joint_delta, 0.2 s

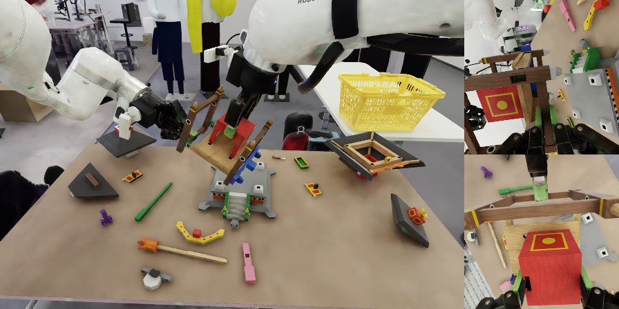R joints 27 -5 14 -113 11 126 -27, 441 16 281, 14 29 -95, 91 -42 0, 69. L joints -14 13 10 -109 -62 85 -141, 488 135 224, -39 -84 -38, 16 35 -92, 12. Camera -101 18 577, 82 1 -57, 3 -100 2

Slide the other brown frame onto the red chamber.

R500500500500500500500460 L499497499495499504502488
